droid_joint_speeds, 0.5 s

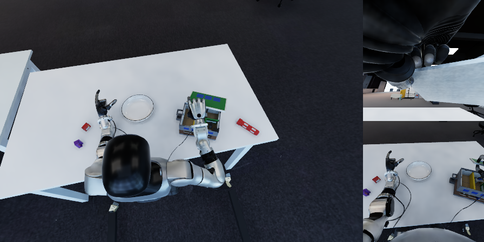R joints 10 -51 -6 -32 -46 16 -4, 326 -224 182, 83 12 -54, -55 2 -84, 7, tips -9 -87 129, -10 -106 128, 0 -81 80, 14 -82 76, 29 -85 72. L joints -39 9 14 67 -1 -34 9, 466 183 118, 73 -64 24, 65 76 9, 88, tips -18 37 135, -21 148 127, 0 80 79, 14 84 74, 31 84 74. Camera -142 -125 831, 50 -6 -87, -14 -99 0

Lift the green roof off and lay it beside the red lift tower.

[-0.20, -0.08, -0.19, 0.58, 0.22, -0.25, 0.05, 1.00, 0.001, -0.002, -0.001, 0.000, 0.000, 0.000, 0.000, 0.000, 0.000, 0.000, 0.000, 0.000, 0.000, 0.000, 0.000, 0.00, 0.00, 0.00, 0.00, 0.00, 0.00, 0.00, 0.00, 0.000, 0.000, 0.000, 0.000, 0.000, 0.000, 0.000, 0.000, 0.000, 0.000, 0.000, 0.000, 0.000, 0.000, 0.000]
